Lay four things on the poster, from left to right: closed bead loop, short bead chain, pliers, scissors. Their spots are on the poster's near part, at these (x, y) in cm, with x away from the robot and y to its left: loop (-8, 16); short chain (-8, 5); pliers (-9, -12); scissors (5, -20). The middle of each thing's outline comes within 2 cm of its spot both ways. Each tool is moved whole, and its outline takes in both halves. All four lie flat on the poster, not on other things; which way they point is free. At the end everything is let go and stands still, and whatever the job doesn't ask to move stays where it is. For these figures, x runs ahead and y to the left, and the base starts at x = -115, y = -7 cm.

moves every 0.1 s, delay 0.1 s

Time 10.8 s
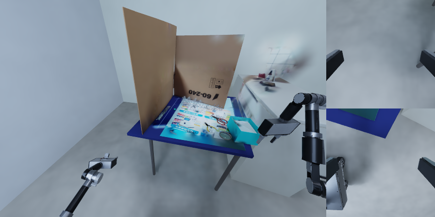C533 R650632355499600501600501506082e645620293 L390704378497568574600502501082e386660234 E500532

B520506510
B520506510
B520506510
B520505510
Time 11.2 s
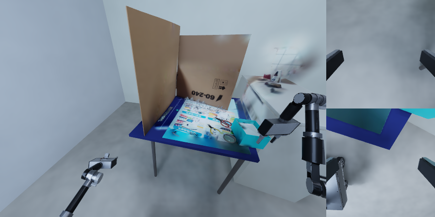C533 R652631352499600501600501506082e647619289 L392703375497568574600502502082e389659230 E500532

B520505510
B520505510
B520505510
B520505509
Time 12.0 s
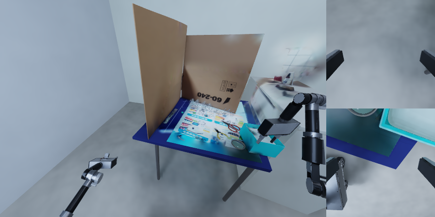C532 R652630357499600501600501506082e647618294 L393702381498568574600502501082e388658236 E500532

B520505510
B520505510
B520505510
B520505510
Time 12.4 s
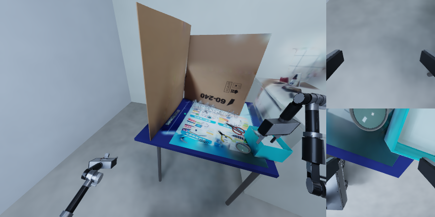C533 R652633355499600501600501506082e648621293 L393705378497568574600502502082e389661233 E500532

B520505510
B520506509
B520506509
B520506510
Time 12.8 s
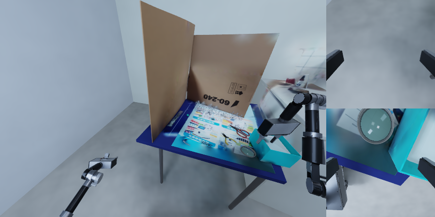C533 R653628356499600501600501507082e650616293 L394700376497568574600502502082e391656231 E500532

B520505510
B520505510
B520505510
B520505510
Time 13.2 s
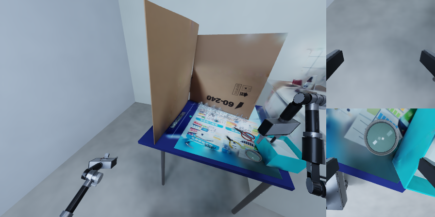C533 R653630358499600501600501507082e649618295 L394702378497568574600502502082e391658233 E500532

B520505510
B520505510
B520505510
B520505510
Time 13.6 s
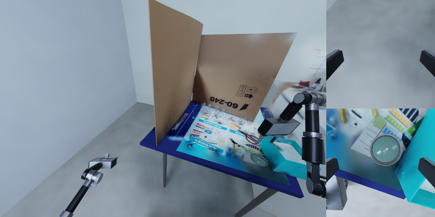C533 R653631354499600501600501506082e649619292 L394703377497568574600502501082e390659232 E500532

B520506510
B520506509
B520506509
B520505510
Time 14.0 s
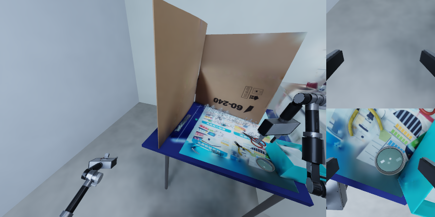C533 R656628358499600501600501506082e652616295 L397700380497568574600502502082e393656236 E500532

B520505510
B520505510
B520505510
B520505510
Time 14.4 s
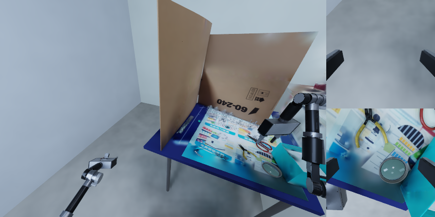C533 R653630354499600501600501506082e649618292 L394702377497568574600502502082e390658233 E500532

B520505510
B520505510
B520505510
B520505509
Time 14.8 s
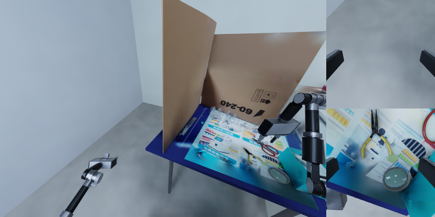C533 R653630356499600501600501506082e648618294 L394702380498568574600502501082e390658235 E500532

B520505510
B520505510
B515504507
B510503504
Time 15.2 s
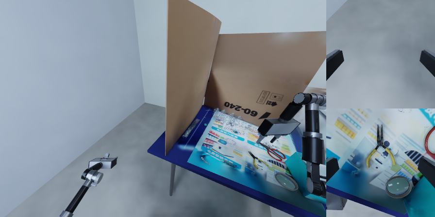C532 R652626359499600501600501506082e648614296 L393698382497568574600502502082e389654237 E500532

B506502502
hold
hold
hold
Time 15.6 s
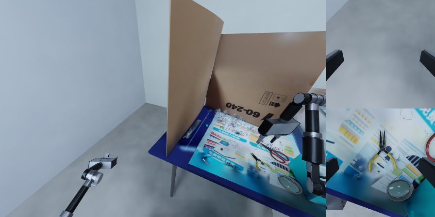C533 R653633351499600501600501506082e649621288 L394705375498568574600502501082e390661230 E497533

hold
E300566
E300566
E342527
E413501
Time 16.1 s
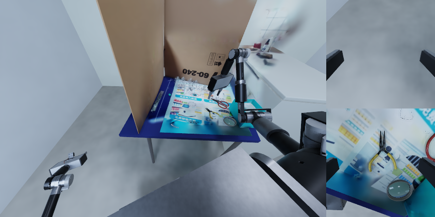C545 R594625403498600501590501544082e613613343 L345697326470568567592502539082e396653190 E475545

E475500
hold
hold
R502515500500500499486
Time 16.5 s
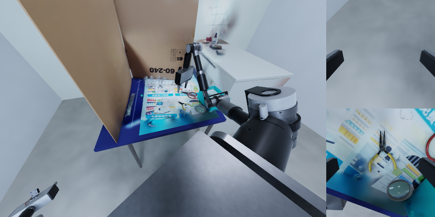C546 R539627419498600500572501569082e576615368 L325699271451568555576502565082e415655157 E460545

R504530499500500499486
R505536497500500499480
R505535497500500500483
R505532497500501500481
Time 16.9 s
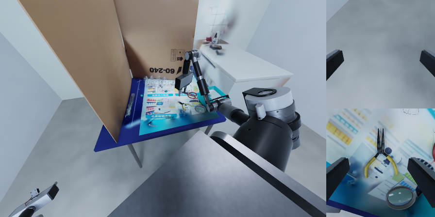C546 R540639419500600500572500569058e579620364 L325699270451568555576502565082e415655157 E460545

R505528497499501500485
R504523497499500500494
R503518498
R502514499
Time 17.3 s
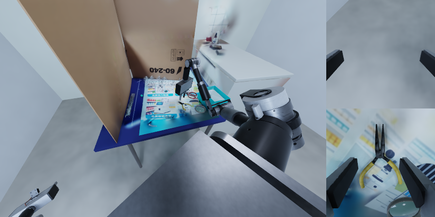C546 R542649418500600500573500569042e582625359 L325699270451568555576502565082e415655157 E460545

R502511499
R501509499
R501507499
R501506499
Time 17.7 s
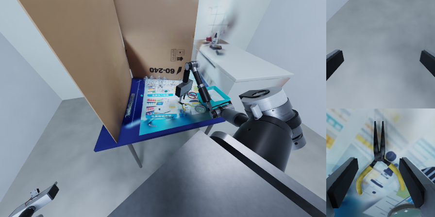C546 R542654418500600500573500569042e584627357 L325699270451568555576502565082e415655157 E460545

R501505500
R501505500
R501505499
R501503499
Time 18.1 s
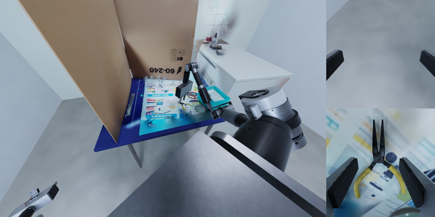C546 R542656418500600500573500569042e584628356 L325699270451568555576502565082e415655157 E460545

R500502500
R500502500
hold
hold
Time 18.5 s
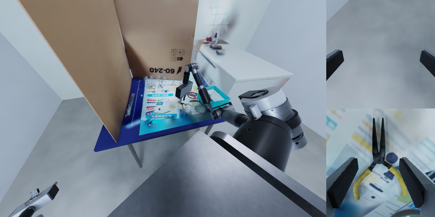C546 R543657418500600500573500569042e584628356 L325699270451568555576502565082e415655157 E460545

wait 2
R500502500
R500504500
R499505500
R499505500
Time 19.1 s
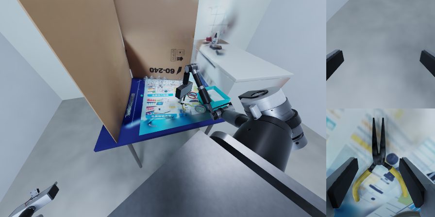C546 R542658418500600500573500569042e585629355 L325699270451568555576502565082e415655157 E460545

R500505499
R500505499
R500505500
R500505500
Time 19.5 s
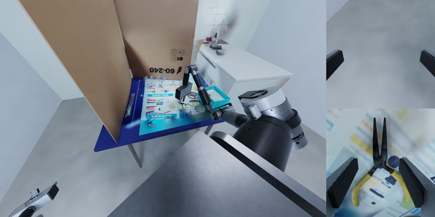C546 R542660418499600500573500569042e585630354 L325699270451568555576502565082e415655157 E460545

R500505499
R500505499
R500505500
R500505500
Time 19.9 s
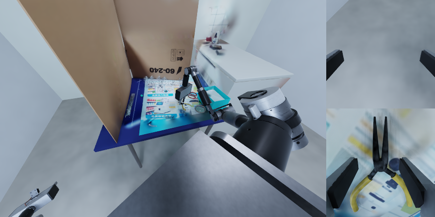C546 R542662418499600500573500569042e585630354 L325699270451568555576502565082e415655157 E460545

R500504500
R500504500
R500504500
R500504499
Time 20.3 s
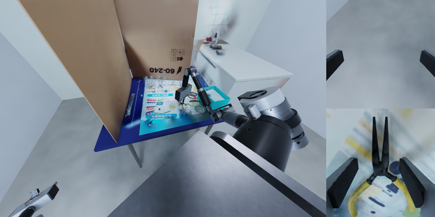C546 R542663418499600500573501569042e585631353 L325699270451568555576502565082e415655157 E460545

R500503499
R500503500
R500500500
R500500500
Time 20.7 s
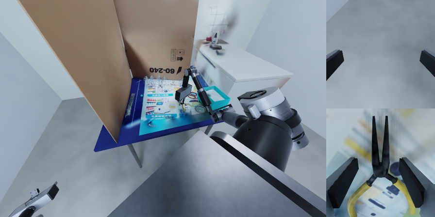C546 R542664418499600500573501568042e585631353 L325699270451568555576502565082e415655157 E460545

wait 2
R500500500
R500499500
R500499500500500500466
R500500500500500500466
R500500500500500500489
R500500500500500500493
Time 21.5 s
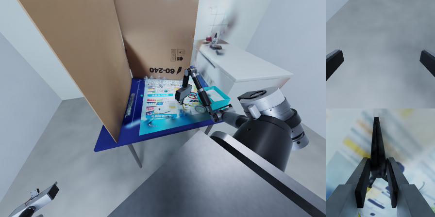C546 R542664418499600500573501568016e585631353 L325699270451568555576502565082e415655157 E460545

R500500500500500500493
R500500500500500500493
R500493500
R500486500
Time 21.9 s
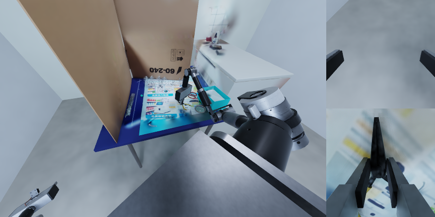C546 R542664418499600500573501568015e585631353 L325699270451568555576502565082e415655157 E460545

R500476501
R500469501
R499480501
R499494501
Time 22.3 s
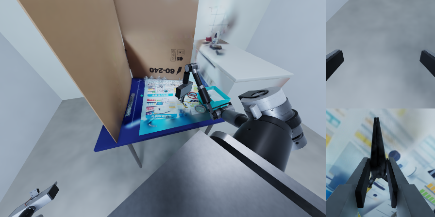C546 R542655417499600499573501569015e584628356 L325699270451568555576502565082e415655157 E460545

hold
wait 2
R498492488500498500490
R496484476500495500490
R494482472501491500490
